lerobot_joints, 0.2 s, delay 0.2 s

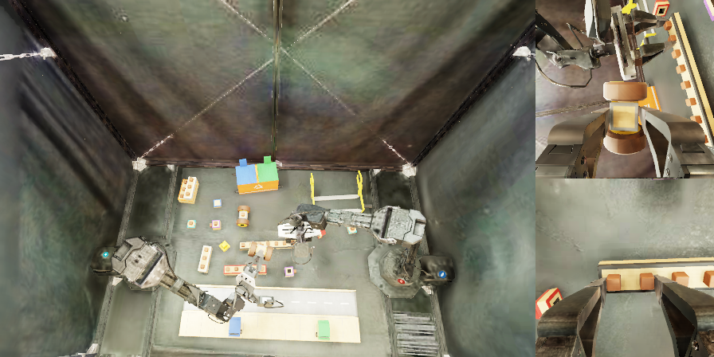R joints -20 16 15 13 64 -120, 89 -97 44, -22 -2 -98, -7 100 0, 45. L joints -29 19 24 82 81 -36, 10 40 167, 85 -49 -19, -11 19 -98, 32. Camera -224 7 1240, 44 1 -90, 3 -100 0
{"right_j1.pos": -20.3, "right_j2.pos": 16.1, "right_j3.pos": 15.4, "right_j4.pos": 13.3, "right_j5.pos": 63.6, "right_j6.pos": -120.5, "right_grip.pos": 83, "left_j1.pos": -29.2, "left_j2.pos": 18.5, "left_j3.pos": 24.1, "left_j4.pos": 81.9, "left_j5.pos": 81.2, "left_j6.pos": -36.3, "left_grip.pos": 58}

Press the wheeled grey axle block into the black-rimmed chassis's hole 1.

{"right_j1.pos": -27.8, "right_j2.pos": 15.0, "right_j3.pos": 12.0, "right_j4.pos": 28.5, "right_j5.pos": 71.0, "right_j6.pos": -126.5, "right_grip.pos": 0, "left_j1.pos": -29.8, "left_j2.pos": 21.4, "left_j3.pos": 22.7, "left_j4.pos": 83.7, "left_j5.pos": 82.9, "left_j6.pos": -20.6, "left_grip.pos": 0}
